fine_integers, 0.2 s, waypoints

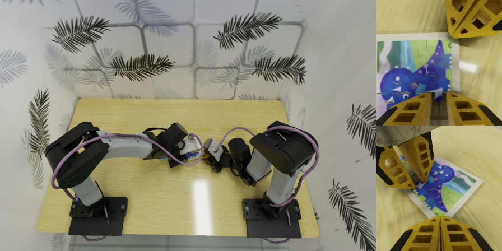R 206 -71 16, 37 80 -47, 91 -42 0, 0. L 202 8 16, 17 -43 -89, -94 -35 0, 16. Camera -123 -16 866, 48 1 -88, 1 -100 0
20603,-7089,1550,-19410,-12415,-11557,0,20172,821,1557,23125,-16033,5716,1606

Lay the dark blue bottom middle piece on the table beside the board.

19547,-8040,-244,-20120,-12504,-10656,0,19977,1016,1057,23270,-15993,5593,1592
